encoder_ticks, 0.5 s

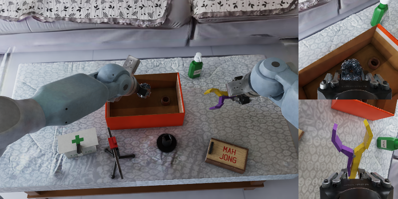R joints 23 35 -61 83 -5 -18 -56, 631 -327 139, 41 1 -91, 90 18 40, 25. L joints -33 -75 90 -62 -115 31 -11, 698 -9 89, 43 -29 -85, -57 -82 0, 44. Camera 116 -3 967, 52 -2 -85, -5 -100 0
2306,2442,1356,2992,1989,1841,1415,25,1671,1190,3070,1344,742,2403,1926,44

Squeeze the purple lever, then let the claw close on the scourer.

2265,2339,1384,3245,2402,1571,1790,0,1515,1236,3149,1207,866,2417,2156,0
